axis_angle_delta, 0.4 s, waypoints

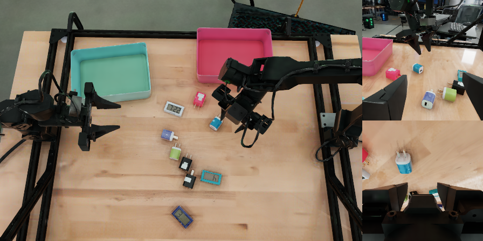R 21 -118 79, -38 31 -87, -63 -77 0, 49. L 7 205 171, 4 -99 -12, -99 -6 10, 54. Camera -224 27 899, 29 0 -96, 2 -100 0

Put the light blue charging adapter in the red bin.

right position: 2.6 3.2 -5.6; rotation: -0.02 -0.01 1.00 3.8; gripper: 4.9
left position: 4.7 -6.3 -3.3; rotation: 0.89 -0.28 -0.37 27.5; gripper: 5.3
